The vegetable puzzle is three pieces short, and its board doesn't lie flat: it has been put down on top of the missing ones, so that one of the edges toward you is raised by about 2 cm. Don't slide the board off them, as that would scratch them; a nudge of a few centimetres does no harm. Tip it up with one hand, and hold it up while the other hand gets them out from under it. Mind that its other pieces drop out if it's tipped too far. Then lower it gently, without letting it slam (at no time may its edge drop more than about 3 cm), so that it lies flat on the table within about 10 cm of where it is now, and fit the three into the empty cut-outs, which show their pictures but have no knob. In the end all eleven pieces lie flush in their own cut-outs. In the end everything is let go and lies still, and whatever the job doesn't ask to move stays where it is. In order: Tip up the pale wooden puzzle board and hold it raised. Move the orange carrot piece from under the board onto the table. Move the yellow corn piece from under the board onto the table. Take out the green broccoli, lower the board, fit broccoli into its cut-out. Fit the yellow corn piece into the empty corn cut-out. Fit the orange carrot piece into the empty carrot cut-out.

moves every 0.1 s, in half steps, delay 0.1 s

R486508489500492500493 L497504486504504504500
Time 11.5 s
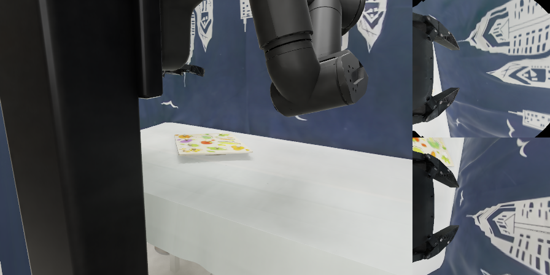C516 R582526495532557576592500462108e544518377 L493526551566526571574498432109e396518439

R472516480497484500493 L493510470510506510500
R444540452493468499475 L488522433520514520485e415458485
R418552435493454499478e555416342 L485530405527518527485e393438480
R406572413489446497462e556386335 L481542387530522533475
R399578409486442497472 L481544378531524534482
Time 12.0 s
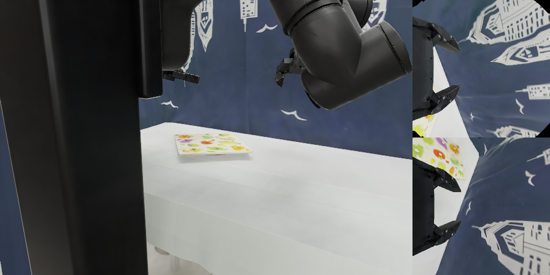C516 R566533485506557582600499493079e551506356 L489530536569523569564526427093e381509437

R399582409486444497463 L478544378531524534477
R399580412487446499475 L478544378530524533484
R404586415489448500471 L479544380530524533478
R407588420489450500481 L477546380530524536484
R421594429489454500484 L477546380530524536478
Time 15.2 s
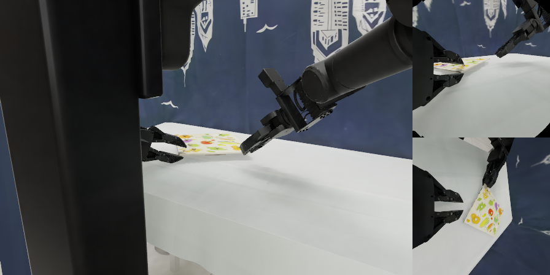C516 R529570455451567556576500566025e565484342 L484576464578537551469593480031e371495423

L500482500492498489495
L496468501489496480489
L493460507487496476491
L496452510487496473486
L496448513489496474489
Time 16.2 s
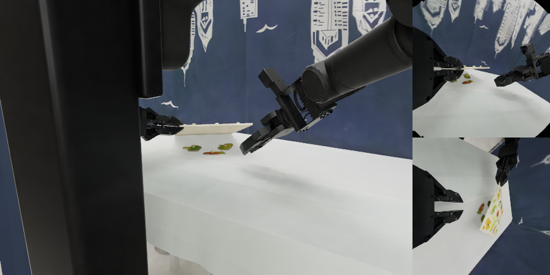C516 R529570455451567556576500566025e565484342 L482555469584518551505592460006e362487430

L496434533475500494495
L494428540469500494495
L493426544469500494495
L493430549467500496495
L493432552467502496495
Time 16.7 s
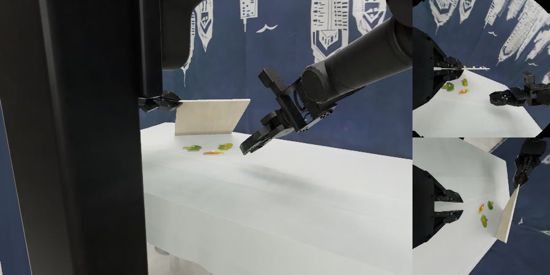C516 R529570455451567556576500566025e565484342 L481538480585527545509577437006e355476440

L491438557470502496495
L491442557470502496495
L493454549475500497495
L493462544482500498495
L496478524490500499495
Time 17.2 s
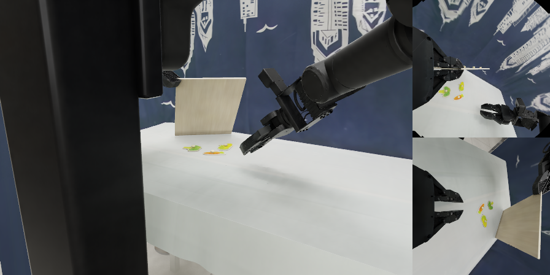C516 R529570455451567556576500566025e565484342 L479526492586535537511558419006e350465449

L499490510
hold
hold
hold
R491502511497502500500
R482504521497504500500
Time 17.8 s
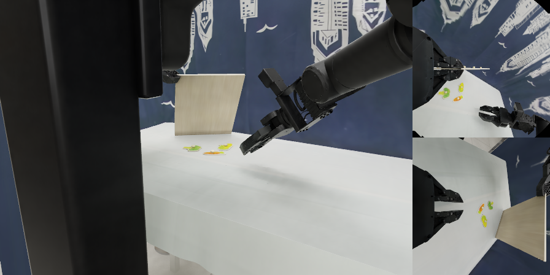C516 R529571455452568555576500565025e563487344 L479525494586535537512557419006e350464448

R456504549497508497500
R440508568494512494500
R426500582493512496500
R426500584493512496500
R435498576497508497500
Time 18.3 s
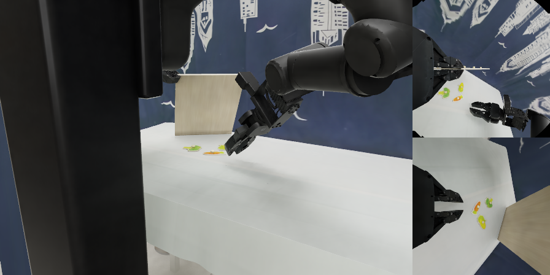C516 R518575467461574554582501558025e557500351 L479525494586535537511557419006e350464448

R443496562497506497500
R466500542497506497500
R474496528
R491500511
R496500504
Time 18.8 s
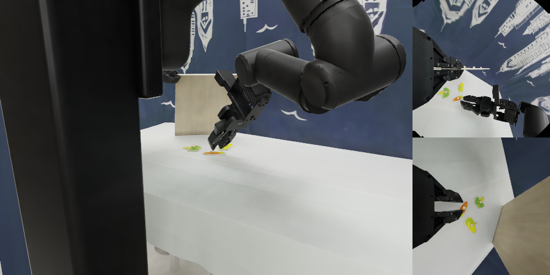C516 R508575478464576554584501554025e550512364 L479525494586535537511557419006e350464448

hold
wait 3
R493508513
R486516525
R483516528
R484514524500500497500
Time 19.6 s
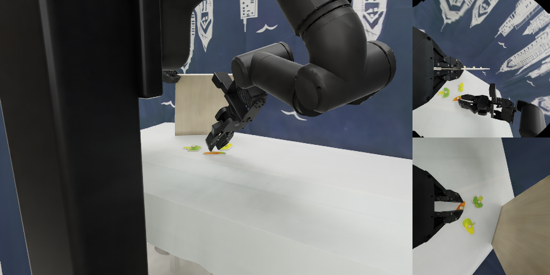C516 R506577481465576554584501554025e548514367 L479525494586535537511557419006e350464448

R489514517
R490512510
R497506506500500500476
R500502503501500501476
R500500500501500501484
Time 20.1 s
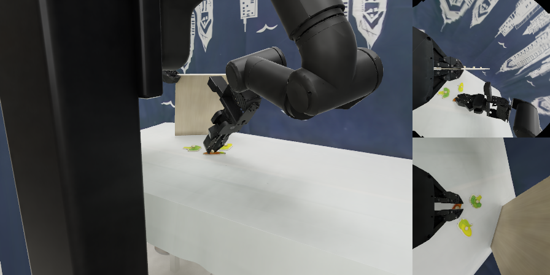C516 R504579484465576554584500554012e547516371 L479525494586535537511557419006e350464448

R501502499499502501489
R501494499499502501489
R501486499500500500489
R500474500
R500466500
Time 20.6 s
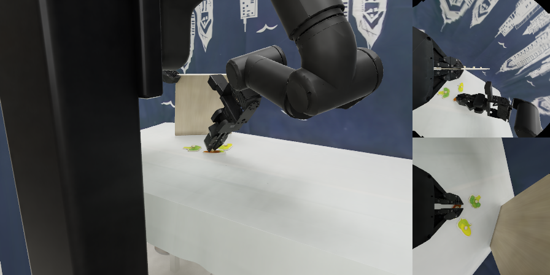C516 R504578484466577554584500554012e547516371 L479525494586535537511557419006e350464448

R500474503
R503488503
hold
hold
hold
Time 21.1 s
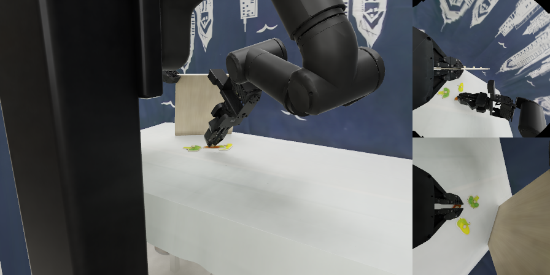C516 R504574484465577554584500554012e547516371 L479525494586535537511557419006e350464448

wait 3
R521500507500504500490
R542500514500508500490
R564502522499512499490
R571502526500514500490
R576500529500514500490
R547500519500508500490
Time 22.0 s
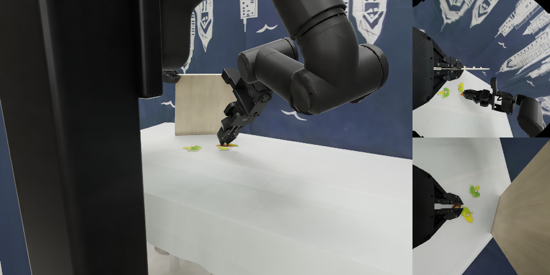C516 R516574488470577557588501547012e549515372 L479525494586535537511557419006e350464448

R547498519501508499490
R558500522500510500490
R575500527500514500490
R548498520501510499490
R545498520500508500490
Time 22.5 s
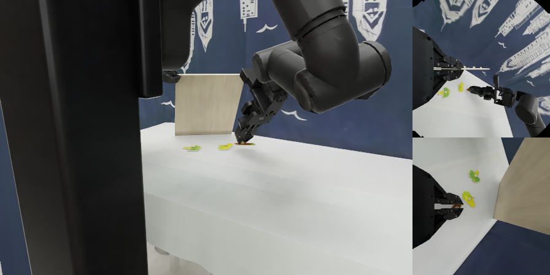C516 R531574493475577559592500538012e551515375 L479525494586535537511557419006e350464448

R556500523500510500490
R572498527501514499490
R547498519500508500490
R531512514500506500490
R527524513
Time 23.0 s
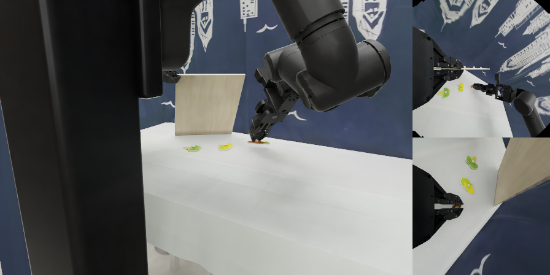C516 R542575497479577560595500532012e552515377 L479525494586535537511557419006e350464448

R521524507500504500490
R510516504
R501516501
R500512500500502500514
R497508497500500500513
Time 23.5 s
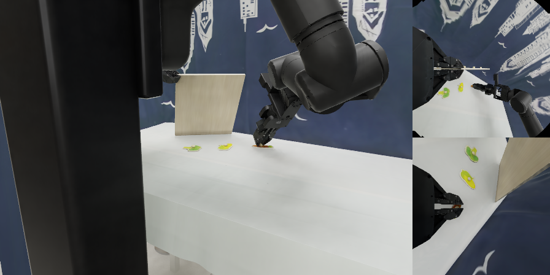C516 R546579499481577561595500530012e552515378 L479525494586535537511557419006e350464448

R496498499500500500511
R497492497500500500505
R499480499
R501470499
R500478500
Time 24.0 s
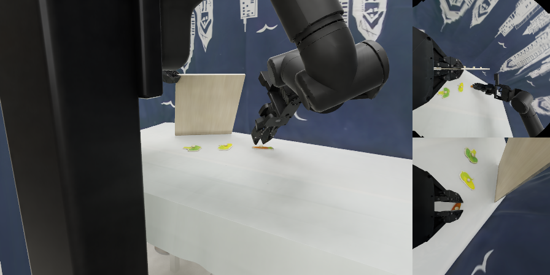C516 R545576498481577561595500530024e552515378 L479525494586535537511557419006e350464448

R500490503
hold
hold
R483500497501496501500
R466500494503494503500
R424504488506486503500
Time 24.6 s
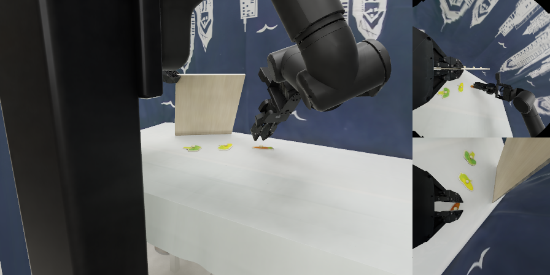C516 R544574499480576562595500531024e552515377 L479525494586535537511557419006e350464448

R393508482510480504500
R391510478508480506500
R408510478507484504500
R439506487506488503500
R458506488501492501500
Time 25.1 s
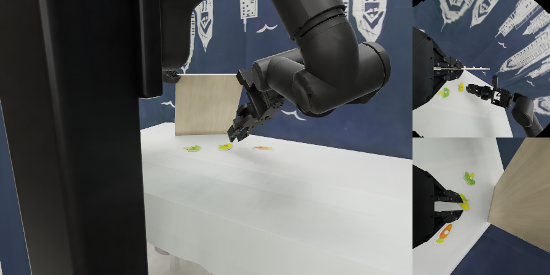C516 R521574496468570564589500545024e549515372 L479525494586535537511557419006e350464448

R482506493
R490502496
R496502499
R496502499
R497502497
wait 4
R491508514
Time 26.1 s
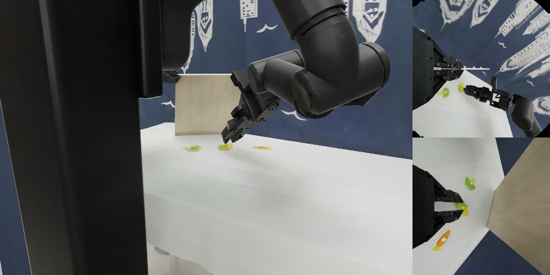C516 R519575495467570563589500546024e548516372 L479525494586535537511557419006e350464448

R486514525
R483516531
R487514530
R491512520
R497510514
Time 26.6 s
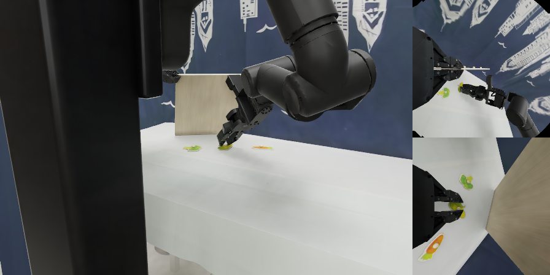C516 R516578499467570563589500546024e547517376 L479525494586535537511557419006e350464448

R501506507501500501476
R501500504501500501476
R503498503500500500484
R504500501500500500489
R503492503500500500489
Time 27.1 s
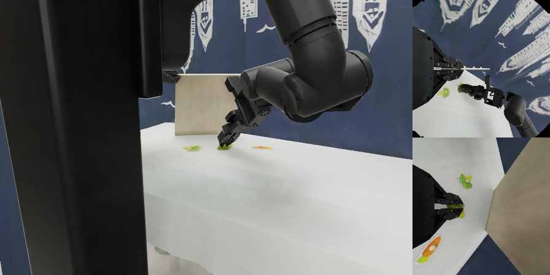C516 R515579501466570563589500546012e546518377 L479525494586535537511557419006e350464448

R503484503500500500489
R503472503
R504464504
R504474504
R504488504
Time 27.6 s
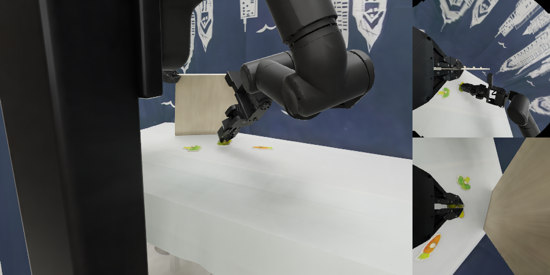C516 R515575500466570563589501546012e547518378 L479525494586535537511557419006e350464448

R504498501
hold
hold
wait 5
R500500477500506500490
R499500456500514500490
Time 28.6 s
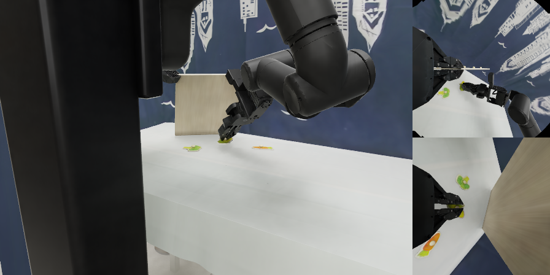C516 R516573500468569565589500545012e546517375 L479525494586535537511557419006e350464448

R492506432499518501490
R491506422499520501490
R491506419499520501490
R489504421499520501490
R492504421499520501490
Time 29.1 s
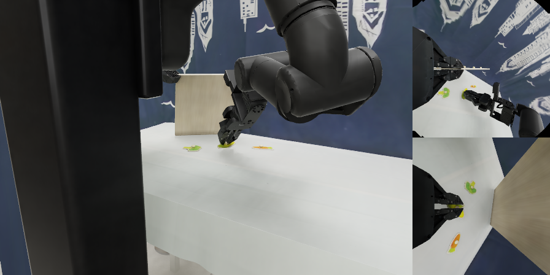C516 R516574484480569569596499529012e538513358 L479525494586535537511557419006e350464448

R492504421499520501490
R493504419499520501490
R491504419499520501490
R491506419497520503490
R491506419497520503490
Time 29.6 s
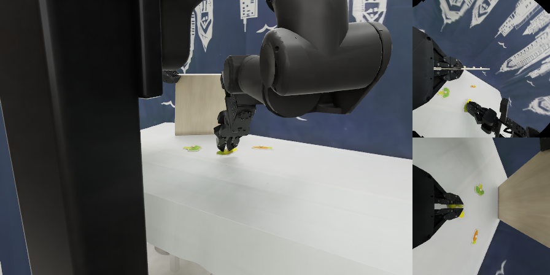C516 R515573468491569572599499513012e530505341 L479525494586535537511557419006e350464448

R493506419499522501490
R492506424499520501490
R490506448496512501490
R495522466496506501490
R499526479500506500490
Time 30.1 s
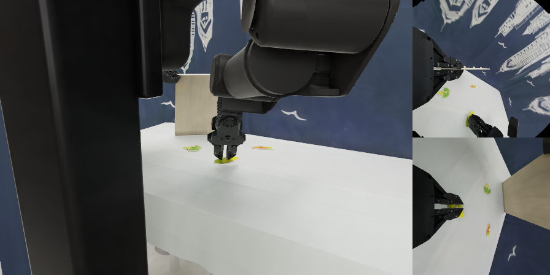C516 R514574453501569572600500498012e523493330 L479525494586535537511557419006e350464448

R500526480
R497518489
R497516497
R497510497500502500514
R497502500500500500513
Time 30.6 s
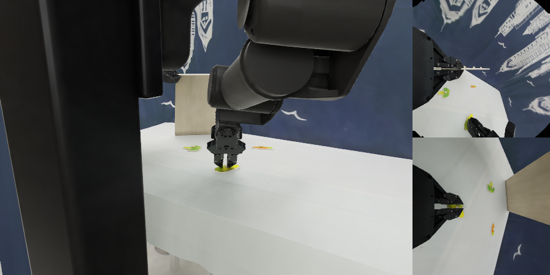C516 R515579450503569572600500496013e522493329 L479525494586535537511557419006e350464448

R497494500500500500511
R496488499
R496476499
R497468497
R499476499
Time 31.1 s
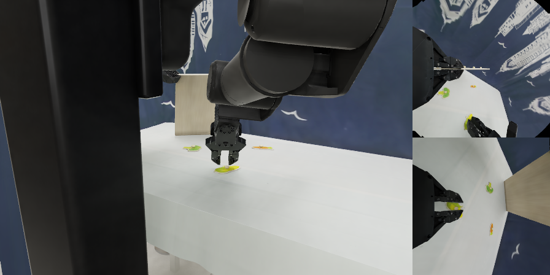C516 R514575450503569572600500496023e522492329 L479525494586535537511557419006e350464448

R500492497
hold
hold
hold
hold
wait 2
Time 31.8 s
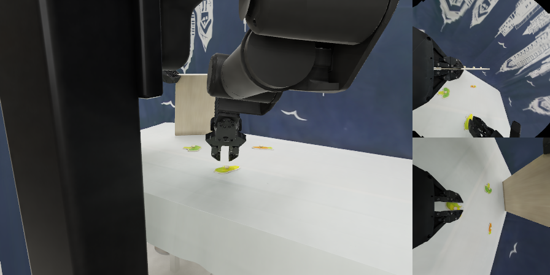C516 R514574450503569572600500496023e522492329 L479525494586535537511557419006e350464448

hold
R491500514500498500500
R484500527500496500500
R466498562501490501500
R451498587501484501500
R443494607504482501500
R441494611504482501500
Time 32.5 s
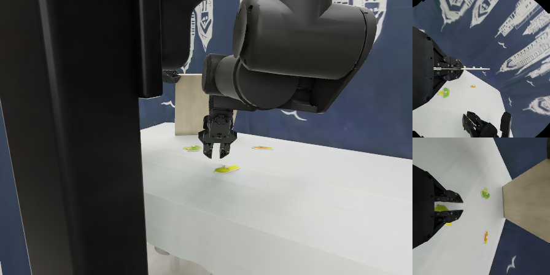C516 R507575461497571571600500504023e521502337 L479525494586535537511557419006e350464448

R440494610503482500500
R443492610503482500500
R450492594503484500500
R460492579504486499500
R471494551503490500500
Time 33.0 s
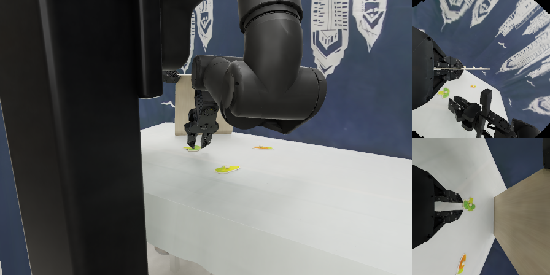C516 R494575484487570570598501518023e520517359 L479525494586535537511557419006e350464448

R483496534
R490498516e514508523
R493498507e515504513
hold
hold
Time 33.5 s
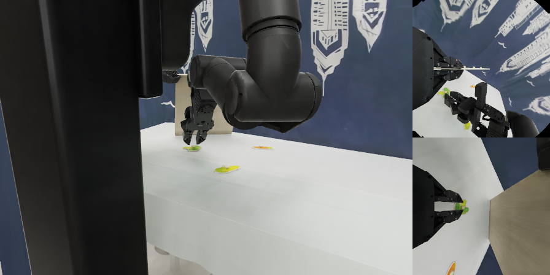C516 R491575490484569570598501521023e522520367 L479525494586535537511557419006e350464448

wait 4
R496508516
R493514530
R490512535
R493512532e510508535
R494510523500498500500e517506526
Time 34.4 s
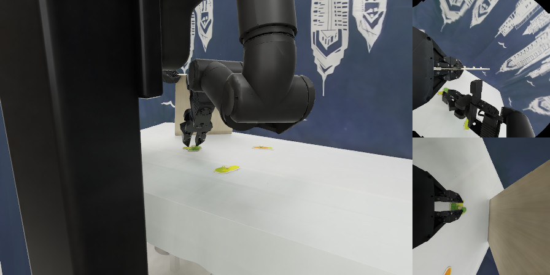C516 R489578495484570570598501521023e521522371 L479525494586535537511557419006e350464448

R501508516
R500506506501500499477
R496502501501500501477
R497498500500500500484e514500506
R497500500500500500489e517500506
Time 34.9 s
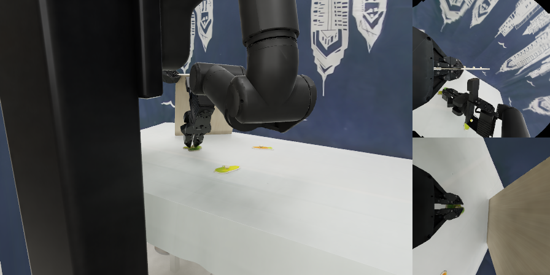C516 R489579497484569570598500522012e523522374 L479525494586535537511557419006e350464448

R500492500500498500489
R499484501500500500489
R499472501
R500464503
R500474503e514500506
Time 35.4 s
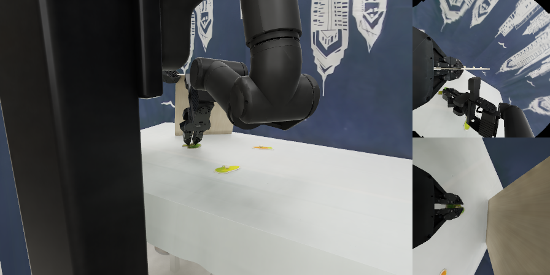C516 R489575497484570570597499522012e525522375 L479525494586535537511557419006e350464448

R501488504e516500504
R503498503
hold
hold
hold
